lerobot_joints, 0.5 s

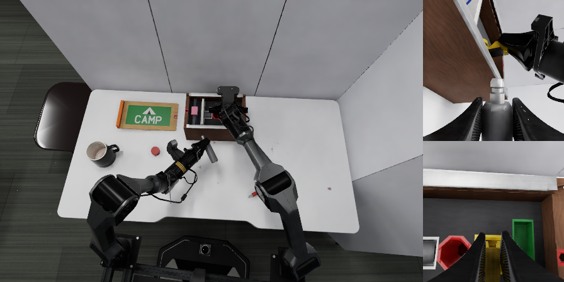R joints 33 139 -126 -23 53 37, 547 -50 145, 60 1 -80, 5 -100 2, 12. L joints -34 114 -40 3 -61 -79, 387 28 145, 79 -59 -16, 1 -25 97, 25. Camera 52 -18 996, 37 3 -93, 7 -100 0
{"right_j1.pos": 32.9, "right_j2.pos": 139.1, "right_j3.pos": -126.1, "right_j4.pos": -23.5, "right_j5.pos": 52.6, "right_j6.pos": 36.9, "right_grip.pos": 12, "left_j1.pos": -34.2, "left_j2.pos": 113.9, "left_j3.pos": -40.0, "left_j4.pos": 2.9, "left_j5.pos": -61.0, "left_j6.pos": -79.1, "left_grip.pos": 25}

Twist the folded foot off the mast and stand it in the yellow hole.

{"right_j1.pos": 32.8, "right_j2.pos": 139.1, "right_j3.pos": -123.0, "right_j4.pos": -24.5, "right_j5.pos": 49.9, "right_j6.pos": 38.6, "right_grip.pos": 0, "left_j1.pos": -34.4, "left_j2.pos": 113.9, "left_j3.pos": -40.0, "left_j4.pos": 3.0, "left_j5.pos": -61.1, "left_j6.pos": -79.1, "left_grip.pos": 0}
